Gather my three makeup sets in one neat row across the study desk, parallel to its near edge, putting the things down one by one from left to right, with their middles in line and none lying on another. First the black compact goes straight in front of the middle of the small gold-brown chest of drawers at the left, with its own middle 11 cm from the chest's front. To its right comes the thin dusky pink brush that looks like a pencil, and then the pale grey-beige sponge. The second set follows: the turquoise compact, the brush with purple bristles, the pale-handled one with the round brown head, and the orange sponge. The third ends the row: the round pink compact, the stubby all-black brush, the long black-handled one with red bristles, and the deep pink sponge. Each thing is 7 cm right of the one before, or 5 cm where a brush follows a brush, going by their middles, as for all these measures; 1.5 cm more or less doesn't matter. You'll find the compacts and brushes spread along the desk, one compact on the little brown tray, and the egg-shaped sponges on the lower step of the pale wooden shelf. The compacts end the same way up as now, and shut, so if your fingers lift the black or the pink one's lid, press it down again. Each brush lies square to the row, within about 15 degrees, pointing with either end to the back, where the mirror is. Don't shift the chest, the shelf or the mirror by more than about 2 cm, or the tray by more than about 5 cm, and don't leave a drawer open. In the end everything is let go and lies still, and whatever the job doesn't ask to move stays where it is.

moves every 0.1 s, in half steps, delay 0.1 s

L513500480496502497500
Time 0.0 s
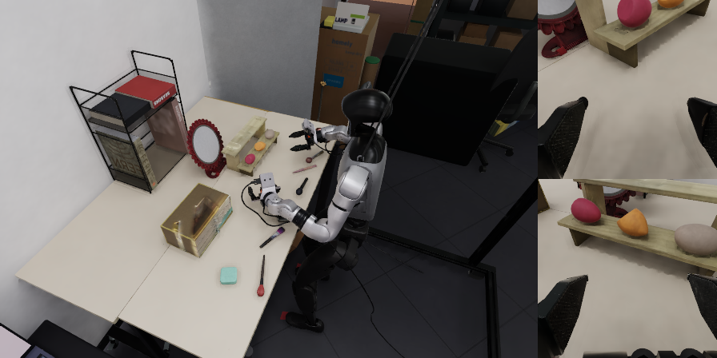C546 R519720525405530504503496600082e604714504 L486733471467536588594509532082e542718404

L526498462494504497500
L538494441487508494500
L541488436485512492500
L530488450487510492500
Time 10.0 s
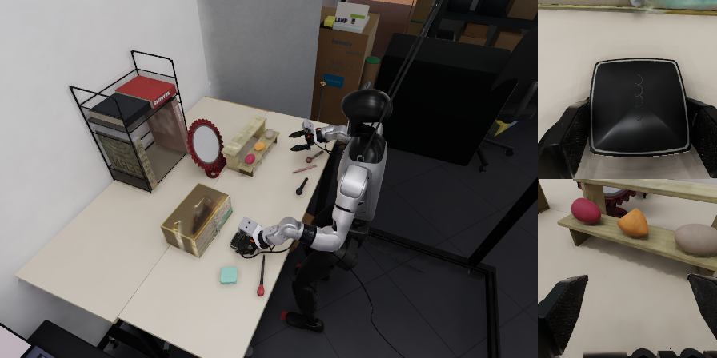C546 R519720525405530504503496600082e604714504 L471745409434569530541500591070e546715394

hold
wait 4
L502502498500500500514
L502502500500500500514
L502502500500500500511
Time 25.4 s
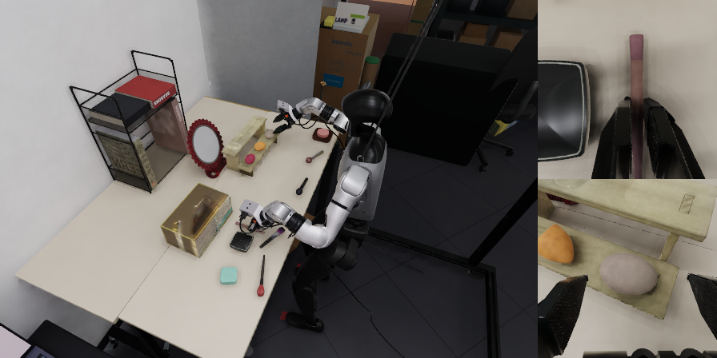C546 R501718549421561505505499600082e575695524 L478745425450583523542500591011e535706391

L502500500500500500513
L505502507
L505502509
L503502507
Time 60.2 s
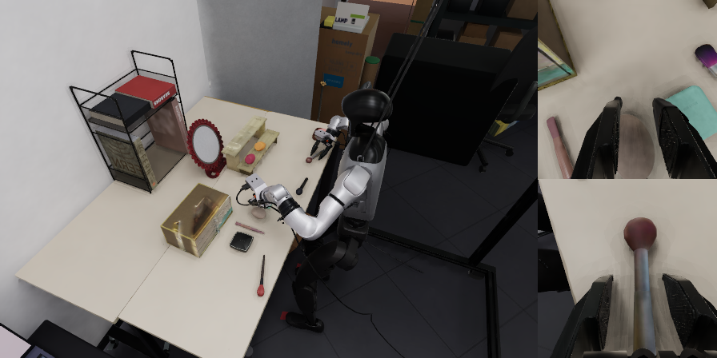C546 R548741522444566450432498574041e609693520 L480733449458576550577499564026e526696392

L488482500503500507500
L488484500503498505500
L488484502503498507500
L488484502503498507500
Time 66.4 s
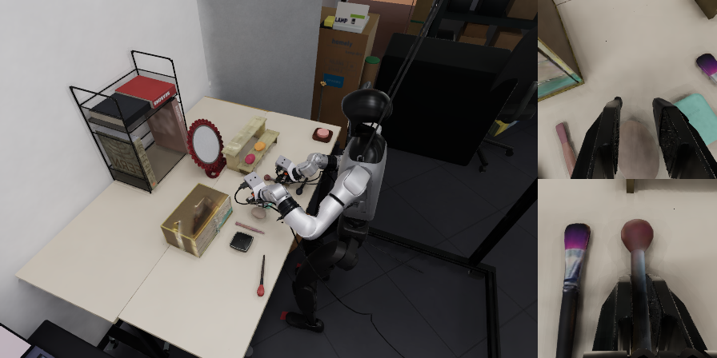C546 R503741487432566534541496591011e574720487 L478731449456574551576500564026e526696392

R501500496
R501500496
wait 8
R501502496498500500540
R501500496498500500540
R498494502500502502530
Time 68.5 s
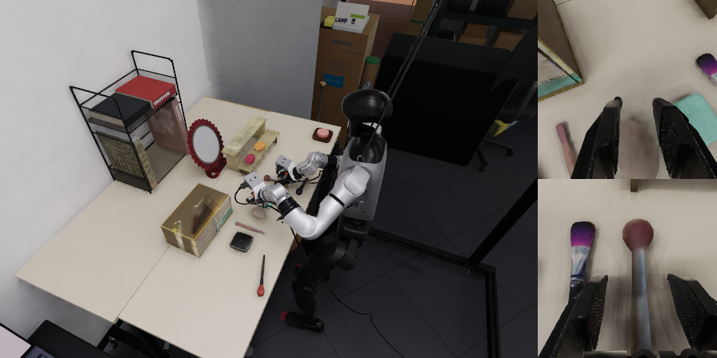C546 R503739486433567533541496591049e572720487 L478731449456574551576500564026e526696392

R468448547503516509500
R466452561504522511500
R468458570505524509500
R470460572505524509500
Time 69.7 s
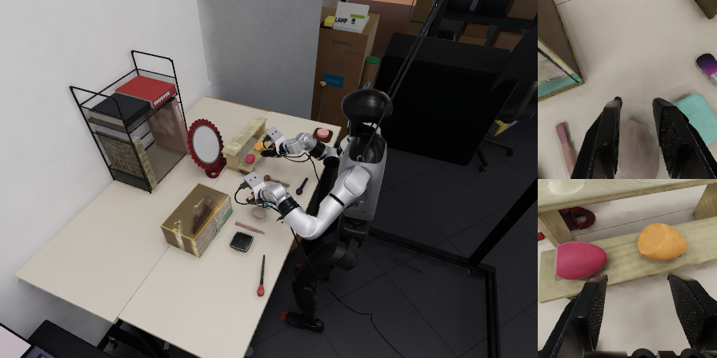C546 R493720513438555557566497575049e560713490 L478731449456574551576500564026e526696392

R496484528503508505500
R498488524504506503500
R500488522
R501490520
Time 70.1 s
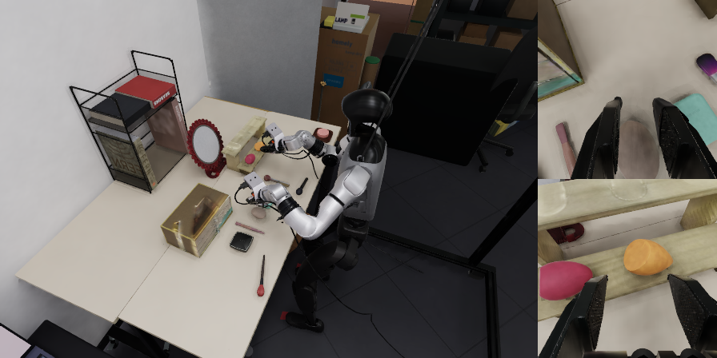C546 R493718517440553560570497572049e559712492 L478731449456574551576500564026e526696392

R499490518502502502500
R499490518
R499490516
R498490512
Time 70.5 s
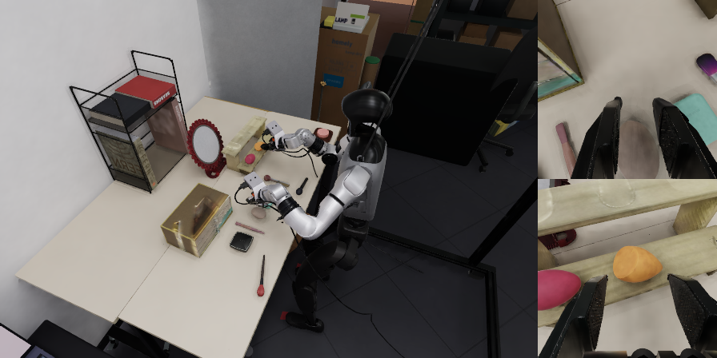C546 R493718521441552562571497570049e559712494 L478731449456574551576500564026e526696392

R497492506
R496492501e495498493
R496492501e495500493
R499490504
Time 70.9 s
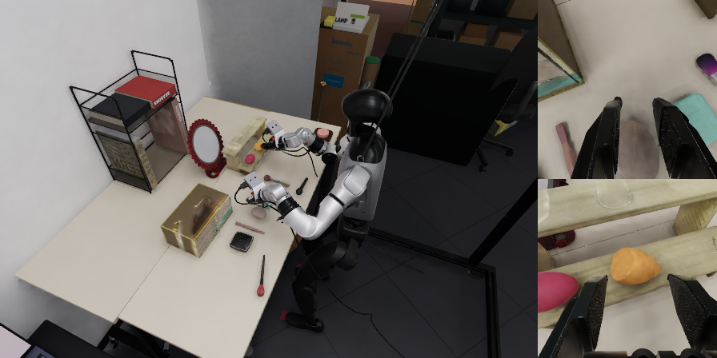C546 R493718521441553561570497571049e559712494 L478731449456574551576500564026e526696392

R499488504
R498492502
R498496500
hold
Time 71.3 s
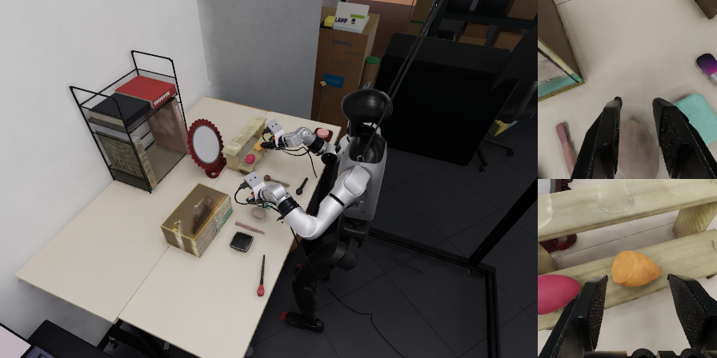C546 R493717521440552561570497571049e559712494 L478731449456574551576500564026e526696392

hold
hold
hold
R491510505498506498524
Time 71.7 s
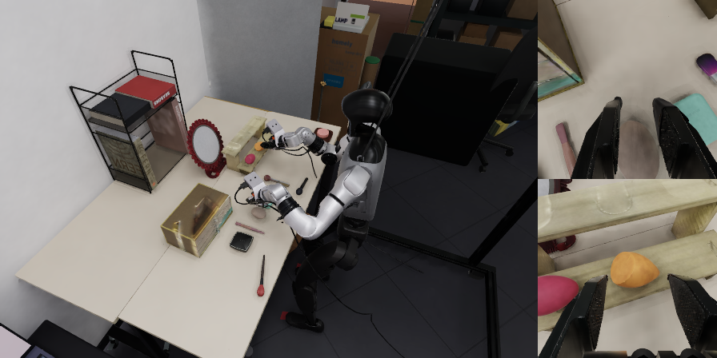C546 R493716522441552562571497571049e558711493 L478731449456574551576500564026e526696392

R482520511495510495524
R480528513491514491513
R485532516490516488500
R489534516489516490500
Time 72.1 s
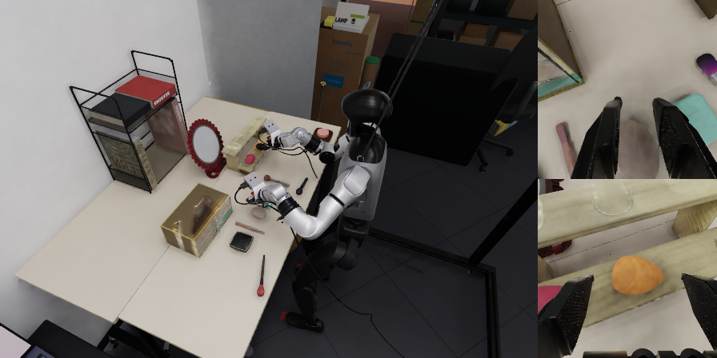C546 R490719523445555563574497567073e556709493 L478731449456574551576500564026e526696392

R491534517491514492500
R492528515493510495500
R492522511496504497500
R492518509
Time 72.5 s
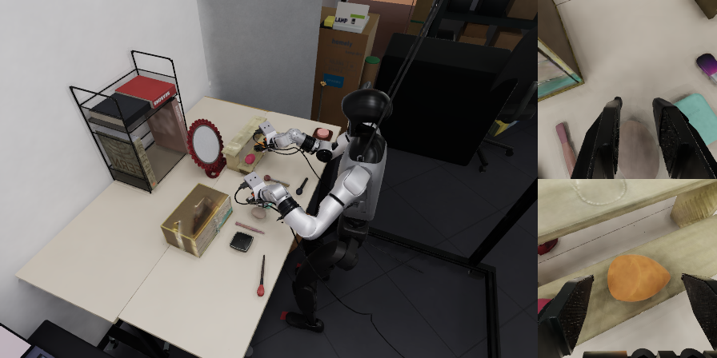C546 R488724525452560564579497562073e553707493 L478731449456574551576500564026e526696392

R494516511
R494516511
R492512511
R492510509
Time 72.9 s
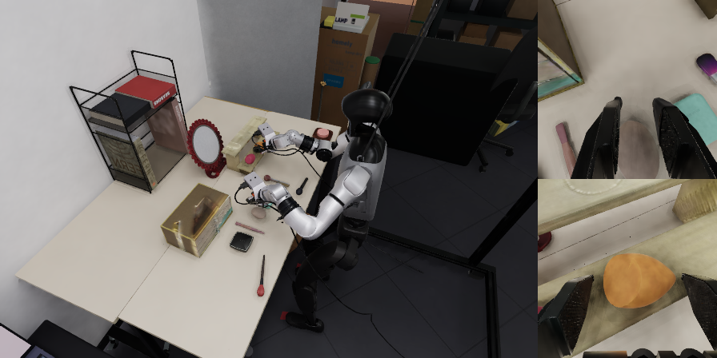C546 R488727527453561563579498561073e553707494 L478731449456574551576500564026e526696392

R495506507
R497502504
R497498504
R500496502
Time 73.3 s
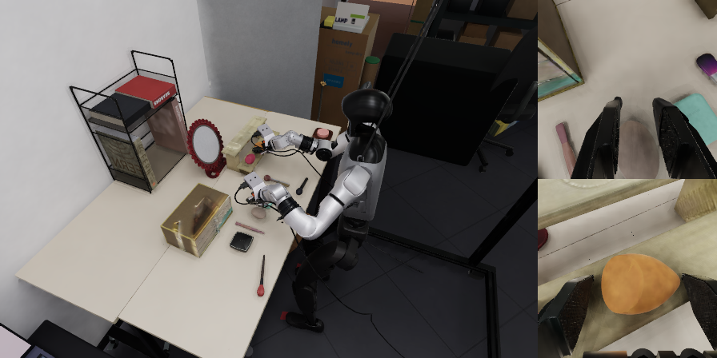C546 R487729528453561563579498561073e553706494 L478731449456574551576500564026e526696392

hold
R500496502
hold
hold
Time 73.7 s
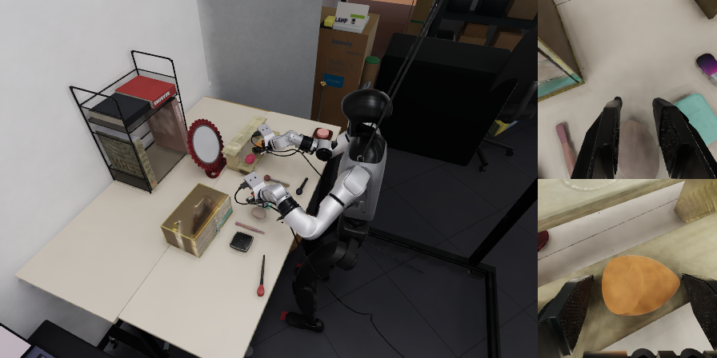C546 R487728528453561564579498561073e553706494 L478731449456574551576500564026e526696392

hold
R500498500500500500465
R500500500500500500465
R500500500500500500478
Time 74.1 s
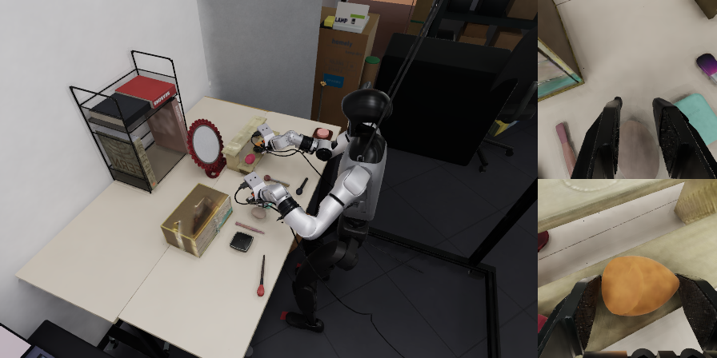C546 R487728528453561564579497561054e553706494 L478731449456574551576500564026e526696392

R498500500500500500491
R500500500500500500491
R500500500500500500491
R503486496
R507472493
R523470473500492500490
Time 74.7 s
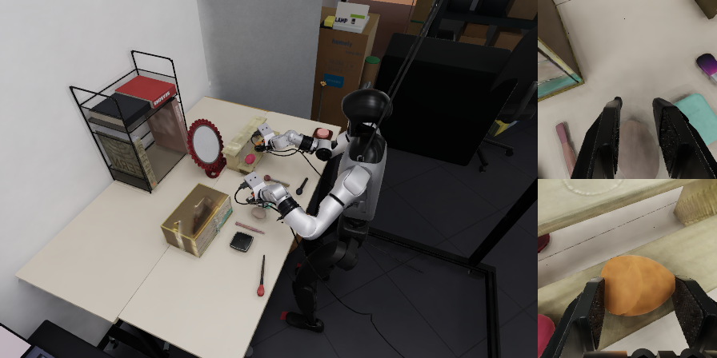C546 R487727528453560564579497561047e553707494 L478731449456574551576500564026e526696392

R536478455498484500490
R546496441498472500490
R551506437500464500490
R534506451500470502490
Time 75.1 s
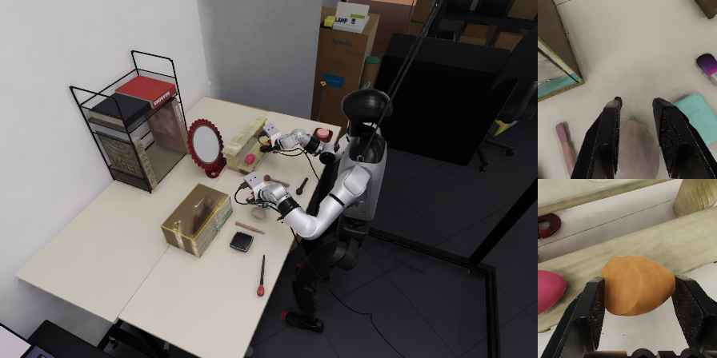C546 R494725521447561559573496568047e558711492 L478731449456574551576500564026e526696392

R533510447500468502490
R539522446498466502490
R536522453498472500490
R532522453498470502490
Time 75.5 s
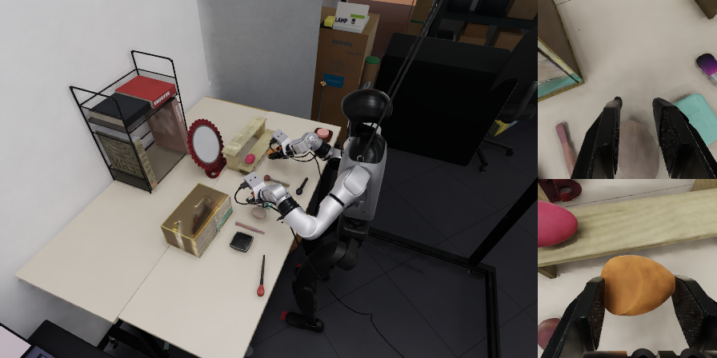C546 R501727514438561550560496580047e567717492 L478731449456574551576500564026e526696392

R534530451498470502490
R536534455498472500490
R523528461498480502490
R517528472498488502490
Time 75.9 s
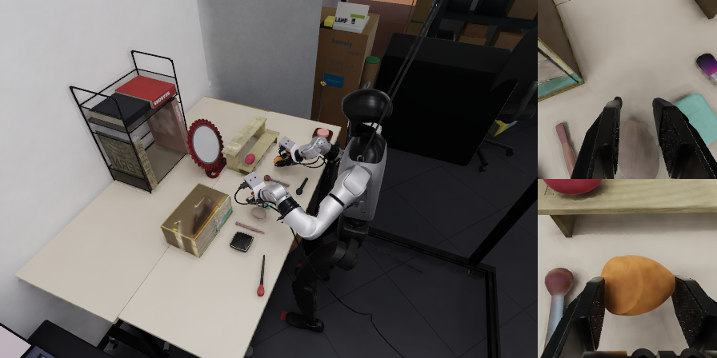C546 R506732506430560539546496589047e576720493 L478731449456574551576500564026e526696392

R517530481498492500490
R514526486
R509520491
R507520495
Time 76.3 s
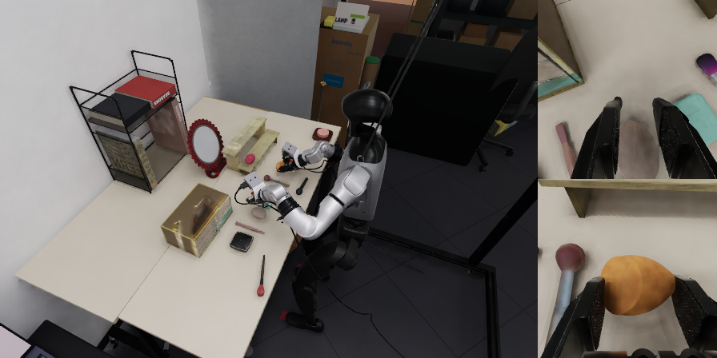C546 R508736503428560534540497592047e581721494 L478731449456574551576500564026e526696392

R508522499
R510528502
R508528503
R508526503
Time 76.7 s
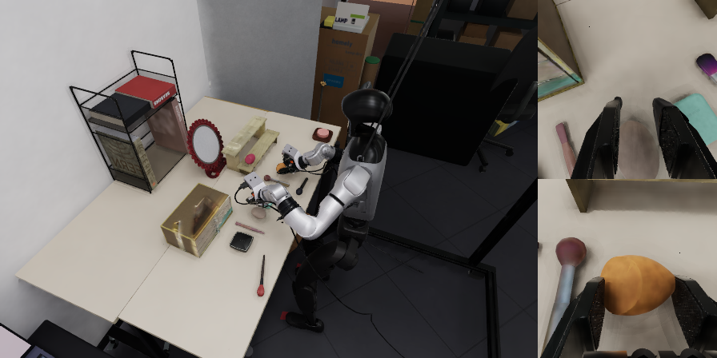C546 R508738502427559534540497592047e582721494 L478731449456574551576500564026e526696392

R508520503
R508514501
R508512503
R508512503
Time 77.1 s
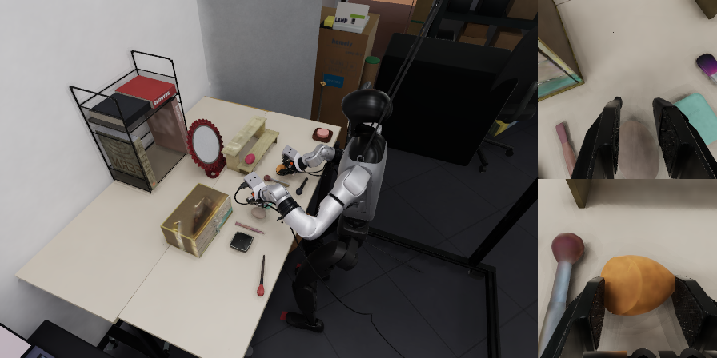C546 R508739502427559534540497592047e583721494 L478731449456574551576500564026e526696392

R508512501
R508510501
R506508501
R504504503
R504504503
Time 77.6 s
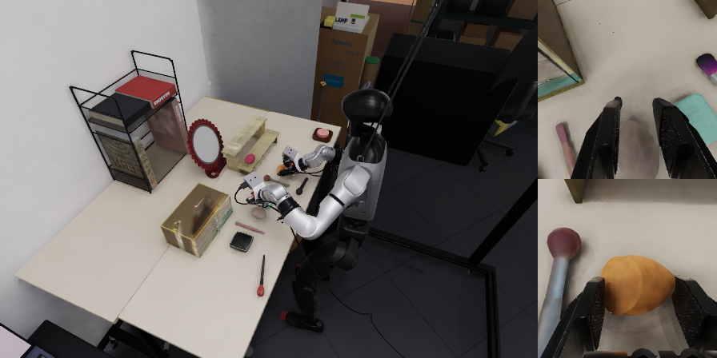C546 R508740502428560534540497591047e584721494 L478731449456574551576500564026e526696392

hold
hold
hold
hold
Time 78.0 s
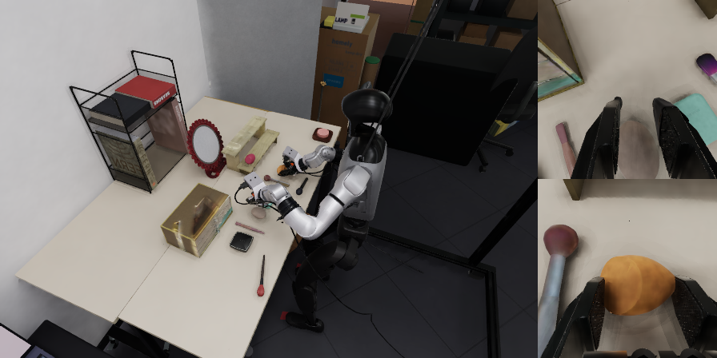C546 R509741502428561534541497591047e584721494 L478731449456574551576500564026e526696392

R500500500500498500525
R500498500500498500525
R500500498500498500517
R500500498
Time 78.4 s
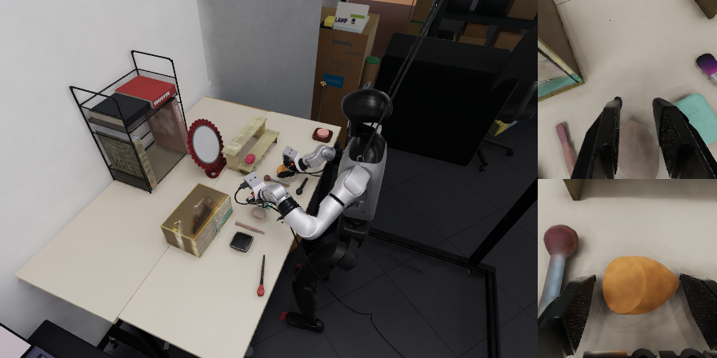C546 R509741502428561534540497591070e584721494 L478731449456574551576500564026e526696392

R498498500
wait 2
R502480498
R505464497
R510442500
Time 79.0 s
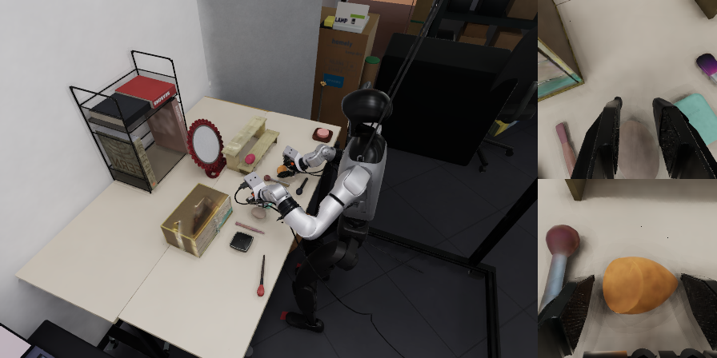C546 R509739502428561533540497592071e583721494 L478731449456574551576500564026e526696392

R516430503
R535444522498500498500
R550464541497500493500
R551480547499500494500
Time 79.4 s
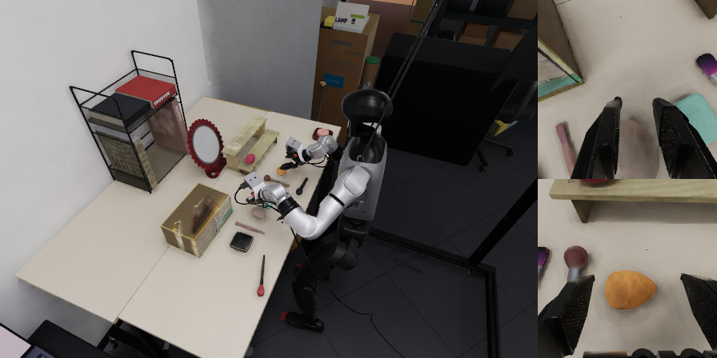C546 R513729504428561534540497591071e580721492 L478731449456574551576500564026e526696392

R551486549497498495500e525494543
R554488553499498496500e546486568
R550492545495498495500
R547494538490498496500
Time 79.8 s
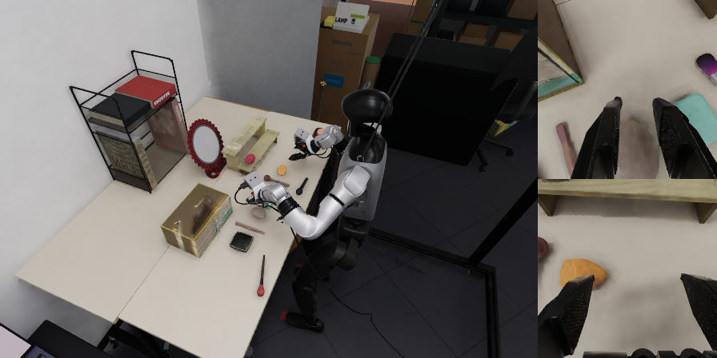C546 R522726515431563535541494591071e585719499 L478731449456574551576500564026e526696392

R551496549490500496500
R549498550492502497500e565470547
R550498553494502497500e568464541
R552496557494502497500
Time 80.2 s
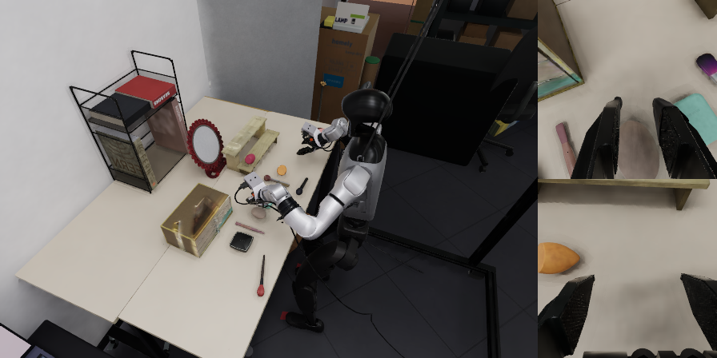C546 R531726522432566532539496592071e594716506 L478731449456574551576500564026e526696392

R546492556
R551496563497504495500
R558500568499506494500e562458516
R558500566499506494500e572446518
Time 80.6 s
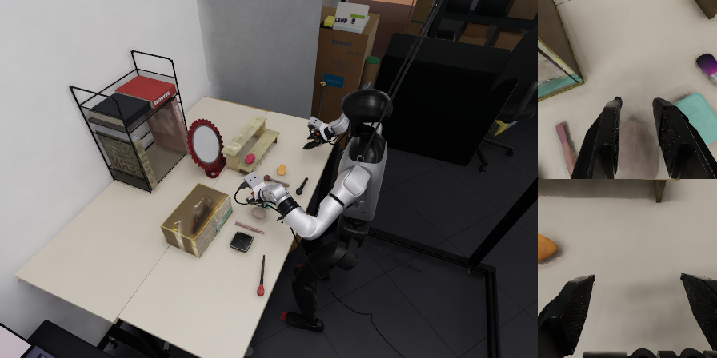C546 R539725530433568529538498593071e603711510 L478731449456574551576500564026e526696392

R552496567500506498500
R545490570498506502500
R548492569500506498500
R549492573502508498500
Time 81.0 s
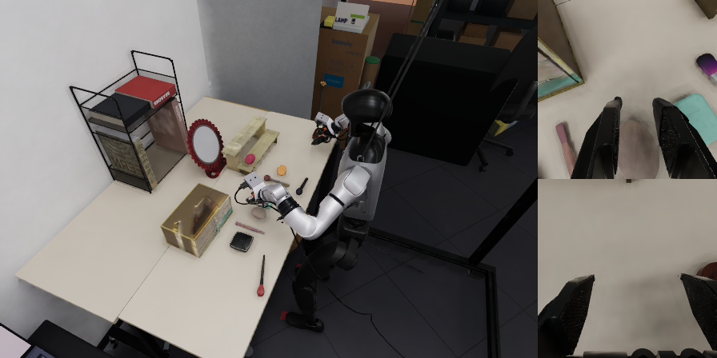C546 R549726539436572528538499592071e614702512 L478731449456574551576500564026e526696392

R553494575502506498500
R553492573502506498500e530452503
R549492571502506498500
R544492566502506500500
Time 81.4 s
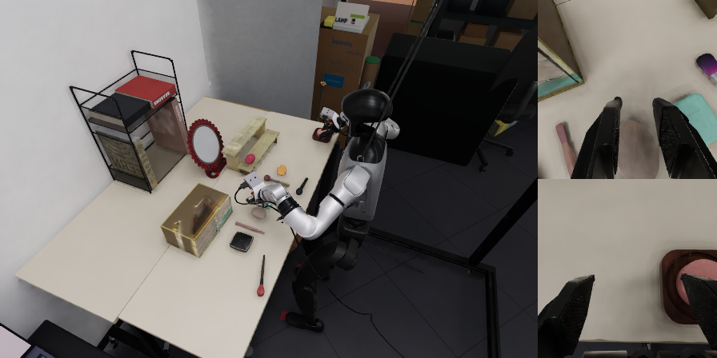C546 R556727549438574527539499592071e620694512 L478731449456574551576500564026e526696392

R541494561504506501500
R538494553504506499500
R530494541504506499500
R524496536504506499500
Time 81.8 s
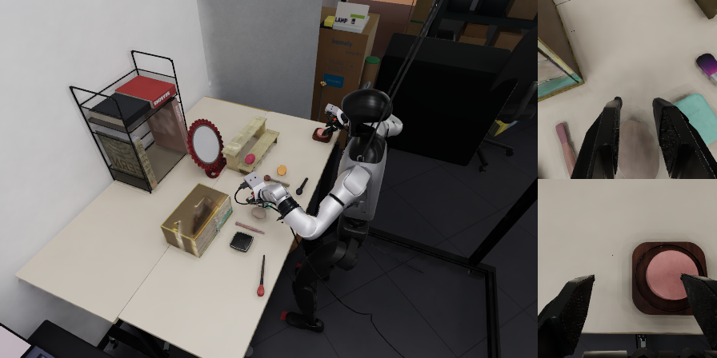C546 R562727556438574527539500592071e621690513 L478731449456574551576500564026e526696392

R521498534502504498500
R521500532
R520500530502504498500
R520500528504506499500
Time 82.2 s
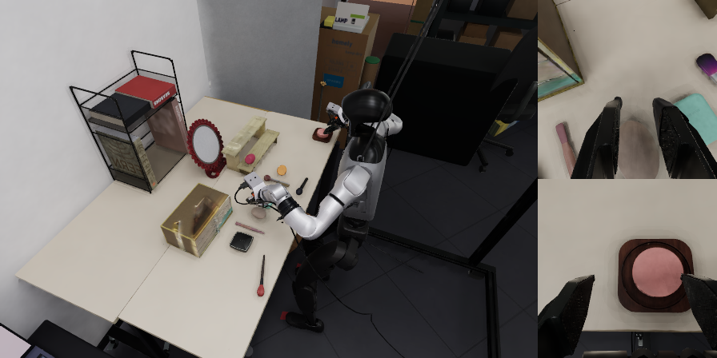C546 R564728559438574527539500592071e621689514 L478731449456574551576500564026e526696392

R520498528504506499500
R518498527504504499500
R515496523
R511494518
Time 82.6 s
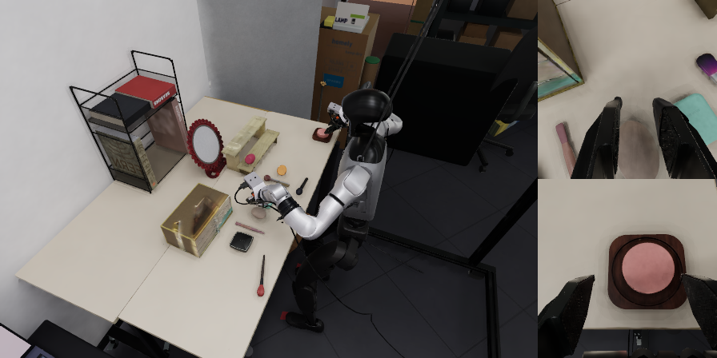C546 R566729562439574527540500592071e621689514 L478731449456574551576500564026e526696392

R510492514
R510492514
R510492514
R506492513
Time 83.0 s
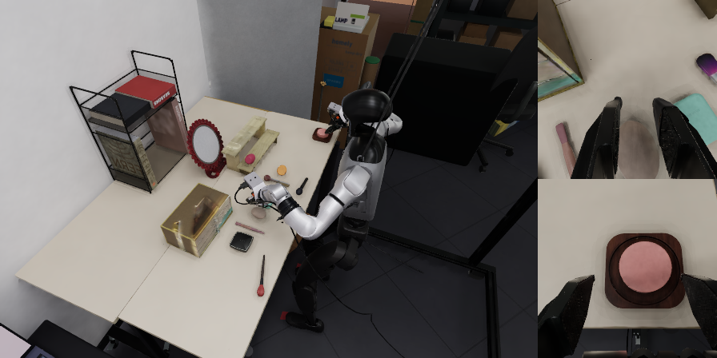C546 R566729562439574527540499592071e621689514 L478731449456574551576500564026e526696392

R505494509
R503496505
hold
hold
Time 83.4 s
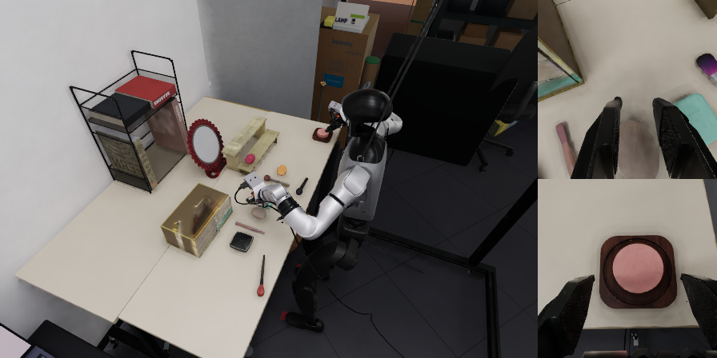C546 R567728564439574529541498591071e621689514 L478731449456574551576500564026e526696392

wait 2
R495516503
R491532507
R493530505
R491530503
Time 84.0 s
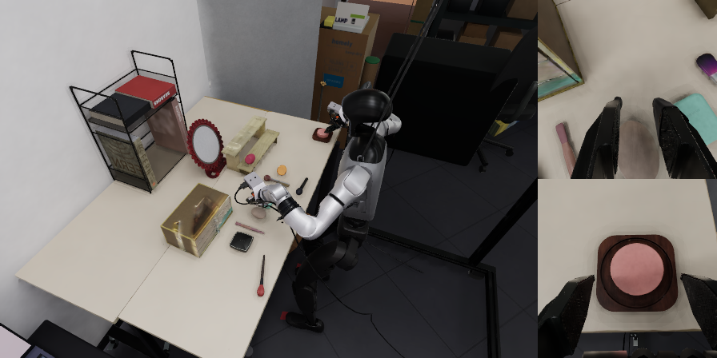C546 R566730564439574529541498591071e620690515 L478731449456574551576500564026e526696392

R491530503
R489532504
R494524501
R494520499
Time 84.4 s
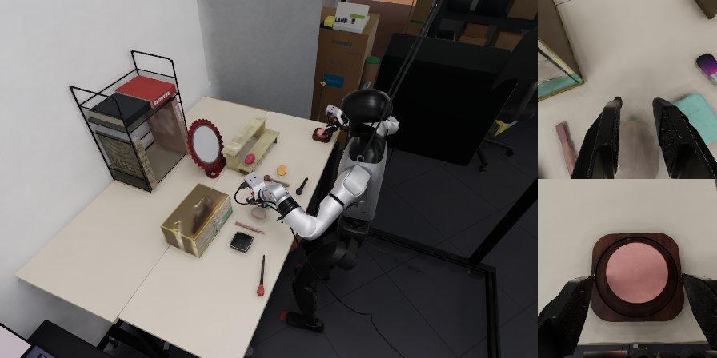C546 R565734565439574529541498591071e618692515 L478731449456574551576500564026e526696392

R492518499
R492520501
R492520501
R492520501
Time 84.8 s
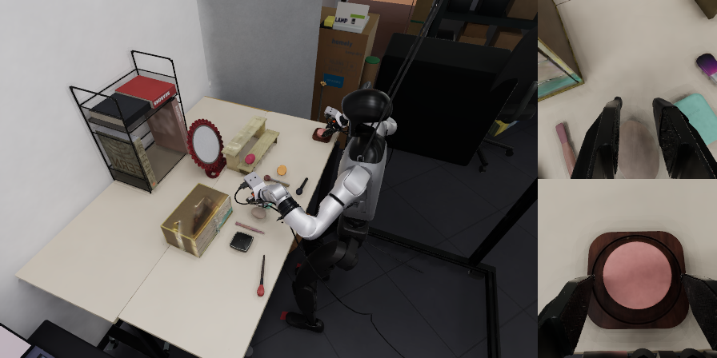C546 R564737566440574529541498591071e616693516 L478731449456574551576500564026e526696392

R492516499
R494512497
R496508497
R496506497
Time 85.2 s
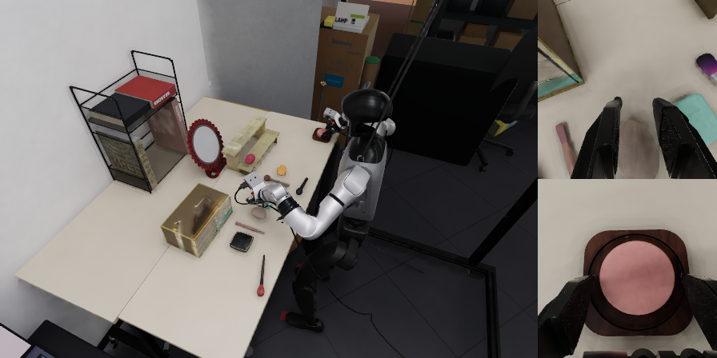C546 R563739566440574529541498591071e616694516 L478731449456574551576500564026e526696392

R497504495
R497504495
R497504495
R497506495
R499504496
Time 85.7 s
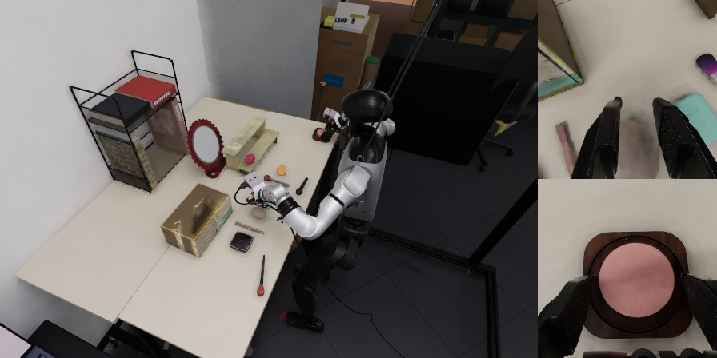C546 R563739566440574530541497591071e615694516 L478731449456574551576500564026e526696392

R501504496
R501504496
R501504496
R503504496
R501504496
R501502496
R502502498
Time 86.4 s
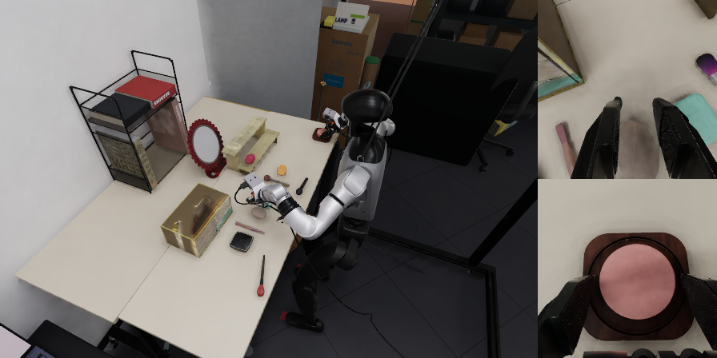C546 R562739566440574530541497591071e615694516 L478731449456574551576500564026e526696392

R502500502
hold
R502500502500500500464
R502500502500500500464
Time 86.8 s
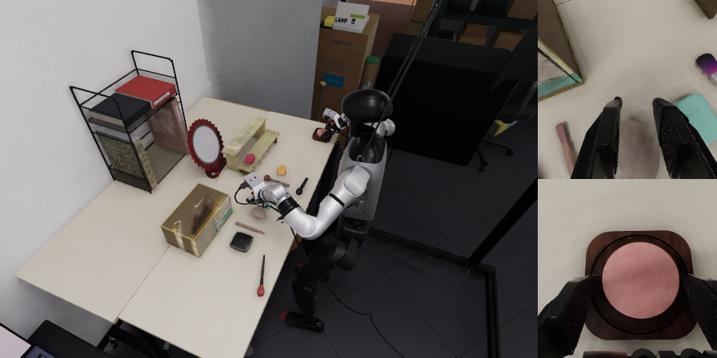C546 R562739566440574529541498591065e615694516 L478731449456574551576500564026e526696392

R500498500500500500478
R500498500500500500481
R500498500500500500482
R500498500500500500482
R498482500
R496468497
